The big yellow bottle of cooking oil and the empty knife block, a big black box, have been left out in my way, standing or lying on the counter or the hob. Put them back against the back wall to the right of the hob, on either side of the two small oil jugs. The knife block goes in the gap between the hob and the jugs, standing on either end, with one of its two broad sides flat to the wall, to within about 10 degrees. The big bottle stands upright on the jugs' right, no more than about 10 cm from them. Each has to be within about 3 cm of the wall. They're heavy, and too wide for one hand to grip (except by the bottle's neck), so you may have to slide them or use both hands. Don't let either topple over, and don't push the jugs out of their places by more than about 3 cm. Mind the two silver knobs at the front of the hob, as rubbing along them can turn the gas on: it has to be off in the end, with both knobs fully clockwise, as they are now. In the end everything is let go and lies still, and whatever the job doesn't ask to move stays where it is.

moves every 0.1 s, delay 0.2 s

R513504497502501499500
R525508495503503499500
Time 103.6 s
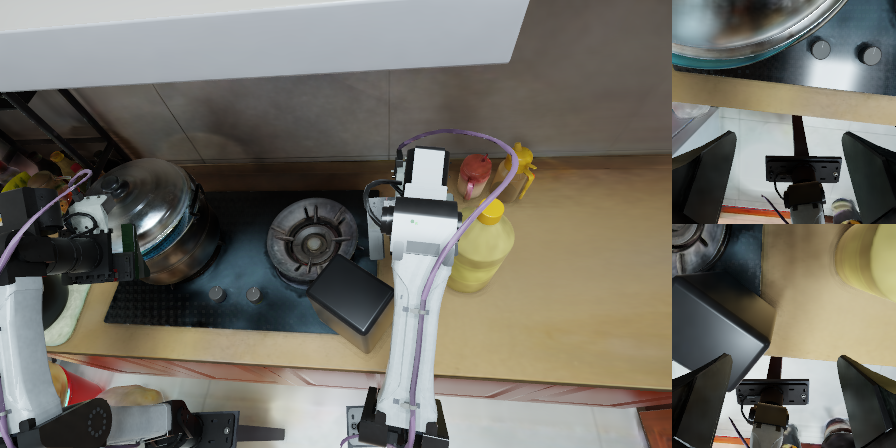C559 R520651327499587549600502498087 L381654323497588546600502503087

R536512493506505498500
R538508493511504497500
R532504496514502497500
R530506501517503496500
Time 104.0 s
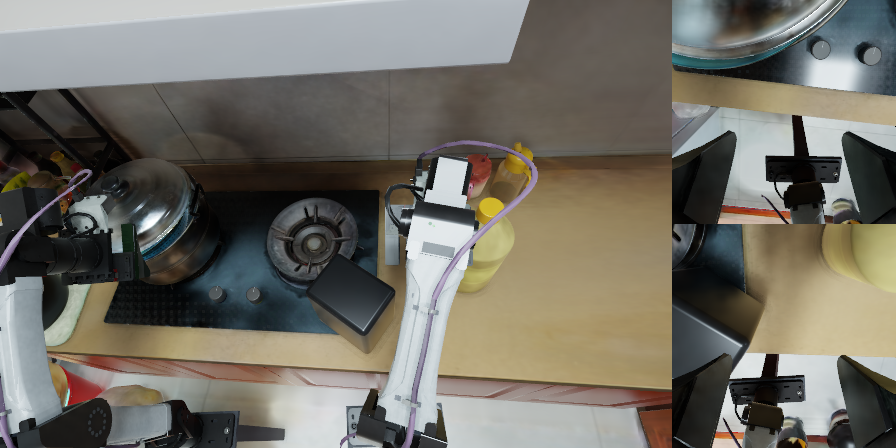C559 R529658324503589546600501491087 L381654323497588546600502503087

R530511505518504495500
R527512507517504495500
R525513511520506493500
R524515516523508491500
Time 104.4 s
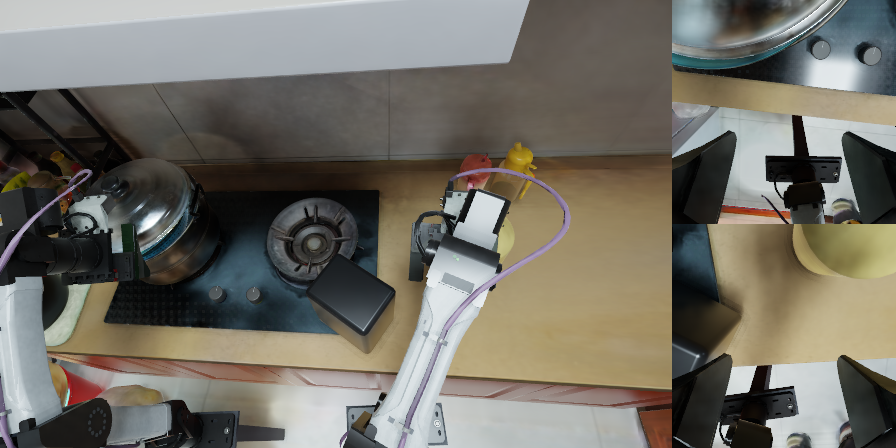C559 R540667320510584553598500481087 L381654323497588546600502503087

R518509515521507492500
R518508519523510491500
R519510522525513490500
R515506517521512492500
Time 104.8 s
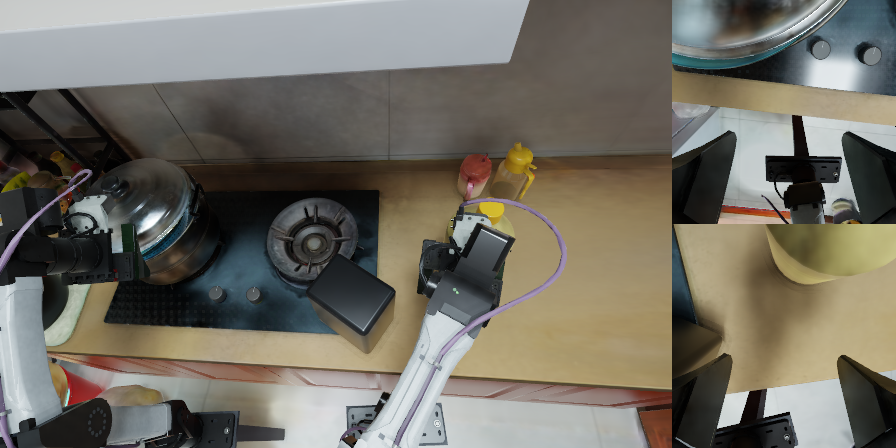C559 R544676320518578560597498475087 L381654323497588546600502503087

R515505519522514491500
R516504524525516490500
R512516522527518489500
R511514522527519490500
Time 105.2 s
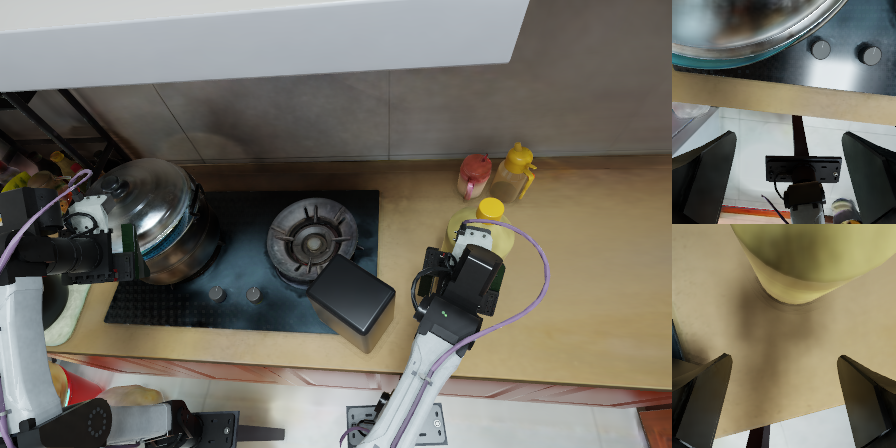C559 R547686322529568567593496464087 L381654323497588546600502503087

R513498522525516490500
R515486524525515490500
R515483523524514491500
R511489519522513492500
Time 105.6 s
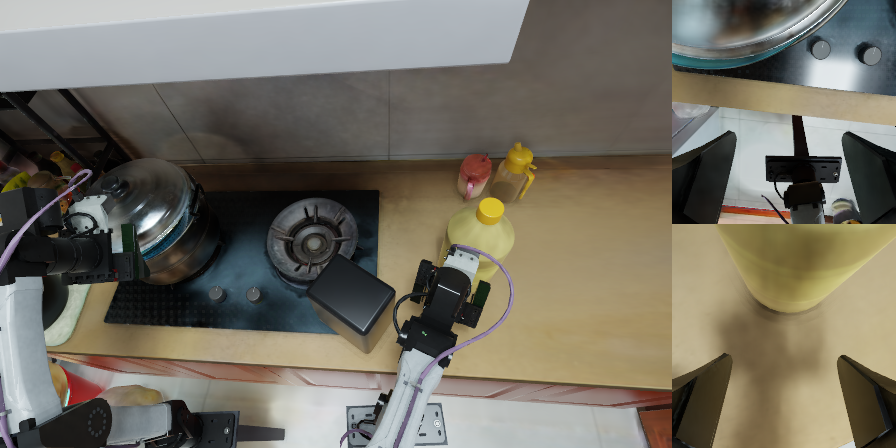C559 R547700324544556570586495450087 L381654323497588546600502503087

R509492515519511494500
R508489513516509495500
R508486512515508496500
R507486512514507496500
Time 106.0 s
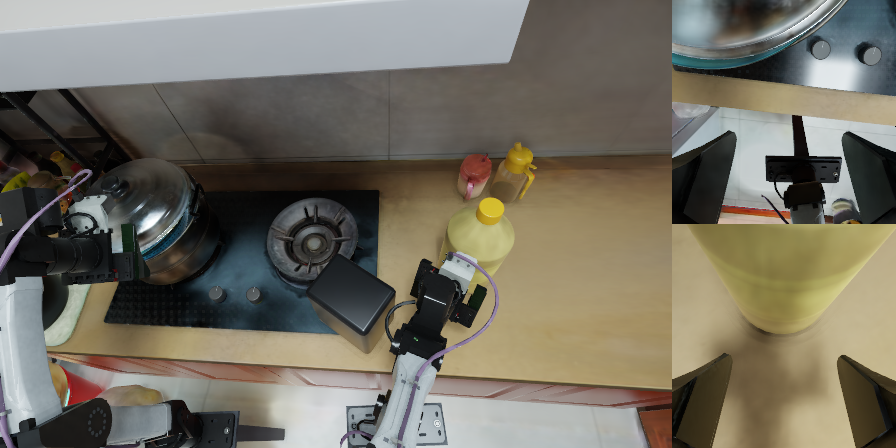C559 R549704327553546571581496442087 L381654323497588546600502503087

R505491510512506496500
R504494509511506497500
R503494509511506497500
R503491509511505497500
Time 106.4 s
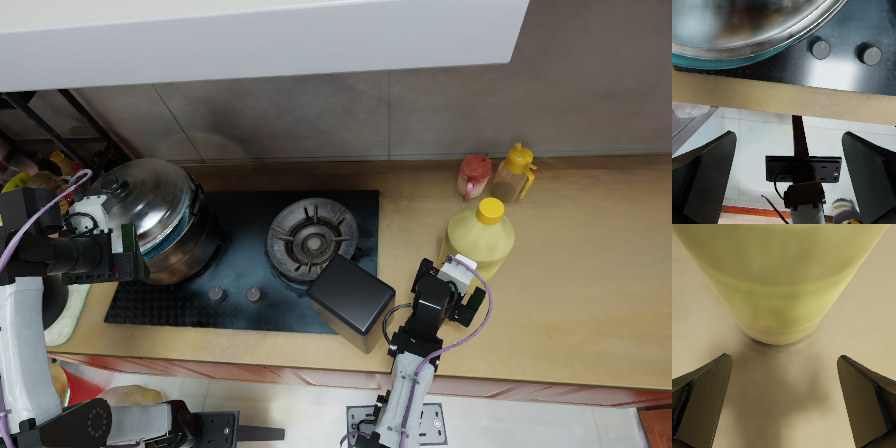C559 R550705328557540571579497438087 L381654323497588546600502503087

R503488508510504497500
R504486507509503498500
R503486506508503498500
R502488505507502499500
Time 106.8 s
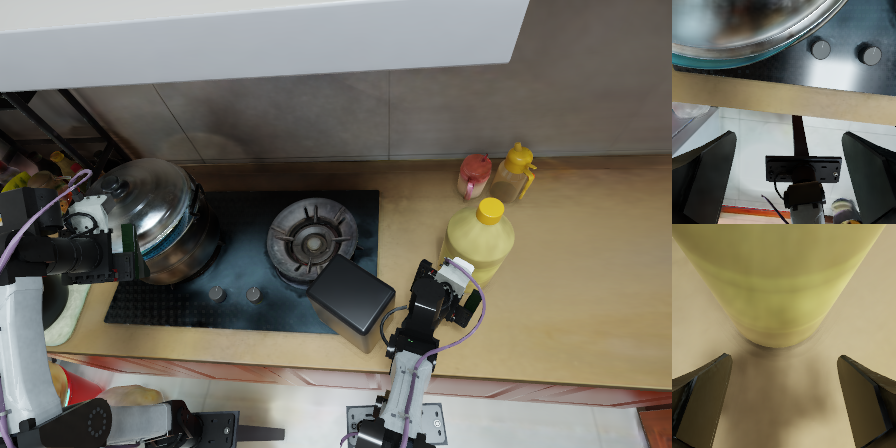C559 R550706329560537571577498436087 L381654323497588546600502503087

R501490505506502499500
R501491504506501499500
R501493504505501499500
R500495502503501500500
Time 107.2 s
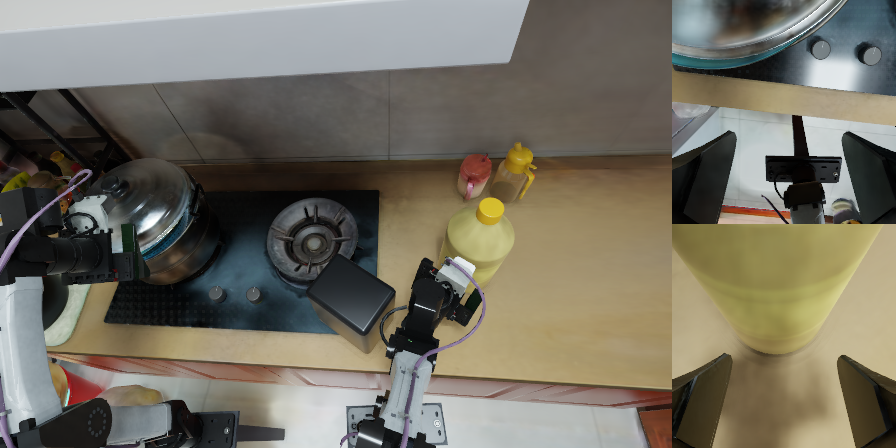C559 R550704330561534572576500435087 L381654323497588546600502503087

R500497502
R500498501
hold
hold
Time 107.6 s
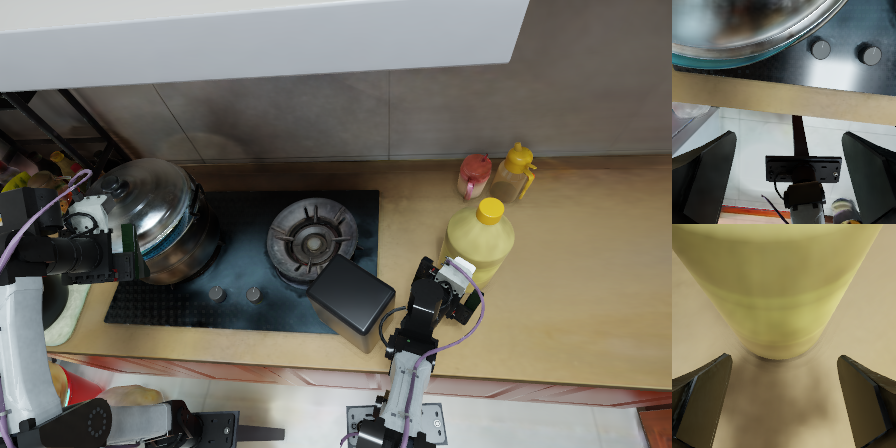C559 R550703330562532572575501434087 L381654323497588546600502503087

R503496510502497499500
R506493520505494498500
R511496525505494498500
R516494528505495497500
R521489528506498496500
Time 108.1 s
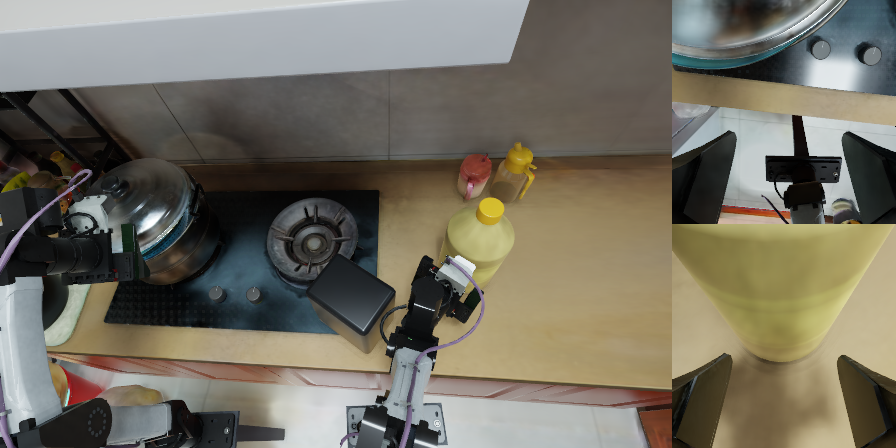C559 R551706333560533573576502436087 L381654323497588546600502503087

R525486527507501495500
R529485524507504495500
R532486521506507494500
R543482520507511493500
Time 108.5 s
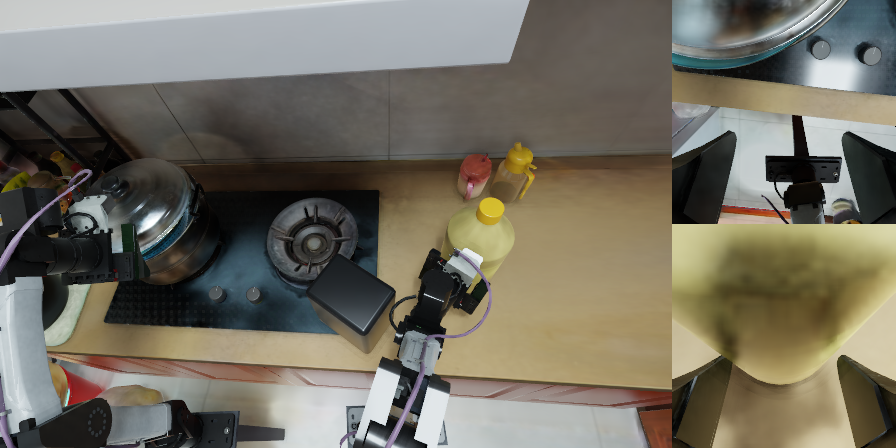C559 R556709339560532573577503436087 L381654323497588546600502503087

R549481520508514492500
R553482518508515492500
R556481516508517491500
R559481513507517490500
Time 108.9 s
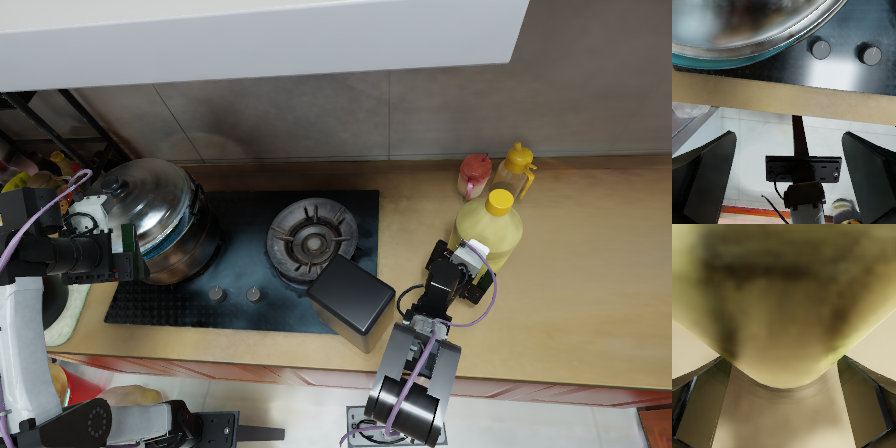C559 R563710345564530571574503433088 L381654323497588546600502503087

R561481511507518490500
R561484509505517491500
R561485507504516491500
R561488505502514493500
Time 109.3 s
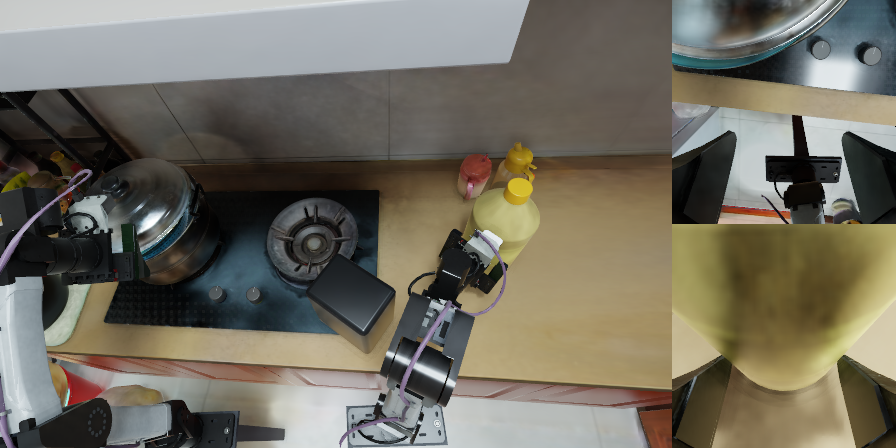C559 R573711351570525567569504427088 L381654323497588546600502503087

R561491504501512494500
R561492503500510495500
R561493502499508495500
R560494502499506496500
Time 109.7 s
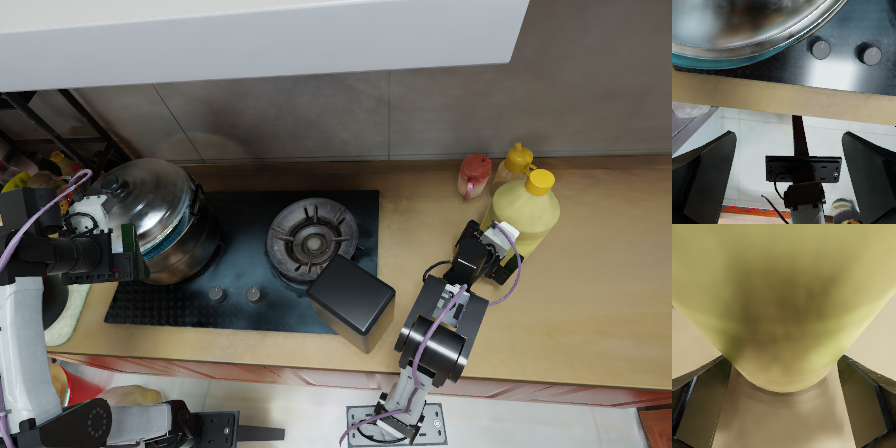C559 R584711356573523564565504424088 L381654323497588546600502503087

R559495502498504496500
R558495503498501497500 L511506498502502499500
R557496504498498497500 L522512496505504499500
R552497505498495497500 L533517493508506498500
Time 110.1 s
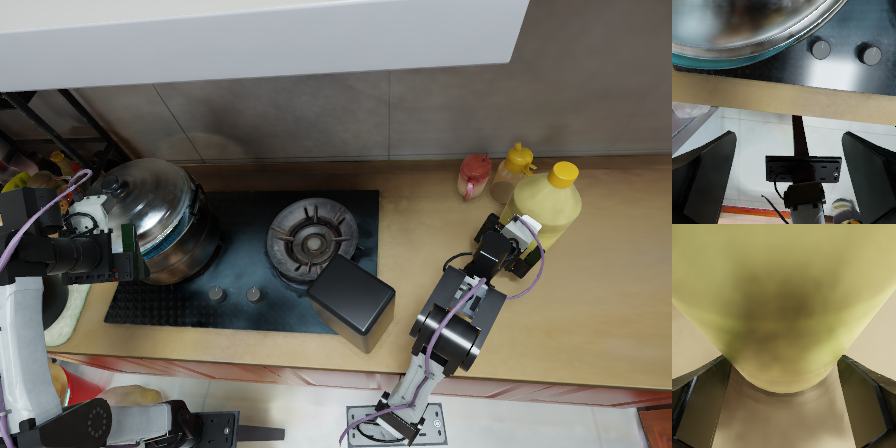C559 R595711359573522564565504424088 L382655323497589546600502503087

R547498505498494497500 L537513494513506498500
R540498504498494498500 L533508498515505498500
R537499505497492498500 L533509502516504497500
R535499507498491498500 L534511504515504496500
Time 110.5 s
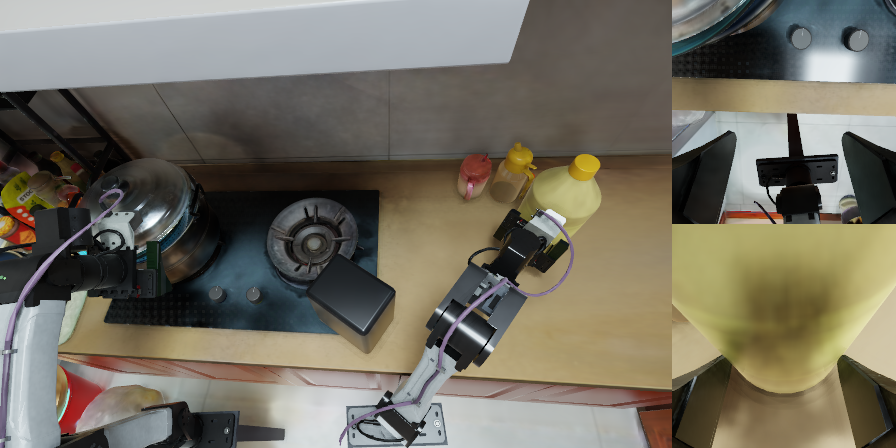C559 R606711362569522569570504429088 L392663318503588548600500494087

R535500509498490498500 L537513503515504496500
R532500511498489498500 L537512503515504496500
R529501513498489498500 L536511503516503496500
R527502515498488499500 L535511504516502496500
